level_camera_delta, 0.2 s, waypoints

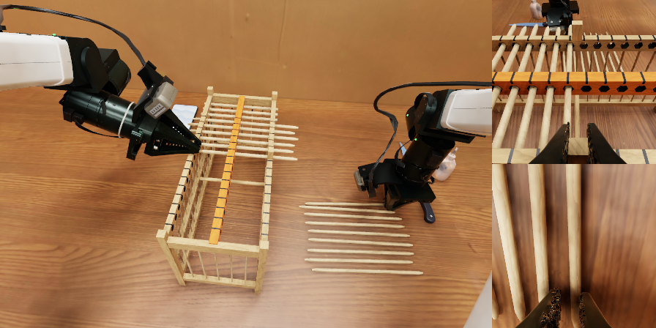R 325 510 334, 0 100 -3, 0 3 100, 14. L -87 336 335, 91 41 -10, -11 0 -99, 12. Camera 523, 1 75 66, 100 -2 0

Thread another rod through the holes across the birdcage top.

R500500500500500500486 L500506501498501501488
